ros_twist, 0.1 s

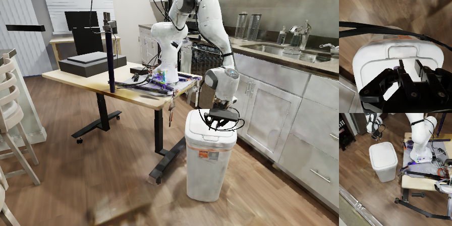R 445 -275 -269, -18 9 -98, -91 -38 13, 30. Camera 689 -1147 314, -45 75 -49, 86 52 0

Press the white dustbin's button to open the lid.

twist: {linear: {x: 0.000, y: 0.000, z: 0.000}, angular: {x: 0.00, y: 0.00, z: 0.00}}
gripper: {position: 0.029}
